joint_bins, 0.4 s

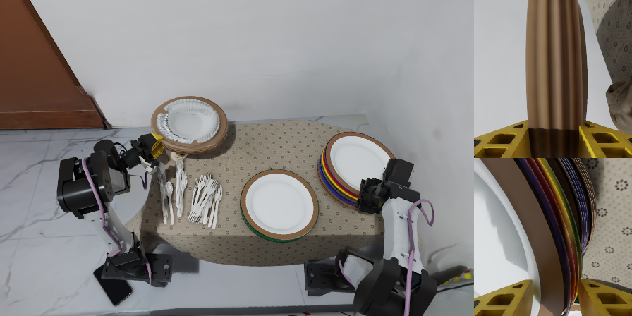R joints -21 60 42 -47 -8 83, 232 -376 124, 43 -3 -90, -88 21 -43, 32. L joints 20 104 30 63 66 99, 381 288 138, 69 -72 -8, -7 4 -100, 29. Camera -159 19 965, 51 1 -86, 5 -100 2

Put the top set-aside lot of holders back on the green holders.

127 128 127 129 128 129 0 128 128 128 128 128 128 0
